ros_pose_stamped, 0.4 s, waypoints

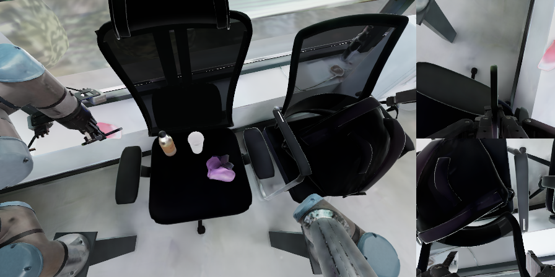R 375 -572 600, 48 -2 -88, 0 100 -2, 88. L 375 333 443, 6 2 -100, 89 46 6, 9. Camera 88 -30 950, 47 -2 -88, -3 -100 0
right_pose: {position: {x: 0.3750, y: -0.5719, z: 0.6003}, orientation: {x: -0.001, y: 0.969, z: -0.012, w: 0.248}}
right_gripper: {position: 0.0876}
left_pose: {position: {x: 0.3755, y: 0.3333, z: 0.4428}, orientation: {x: 0.520, y: 0.853, z: 0.023, w: 0.020}}
left_gripper: {position: 0.0094}

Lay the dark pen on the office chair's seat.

left_pose: {position: {x: 0.3243, y: 0.2629, z: 0.4977}, orientation: {x: 0.580, y: 0.814, z: 0.026, w: 0.023}}
left_gripper: {position: 0.0003}
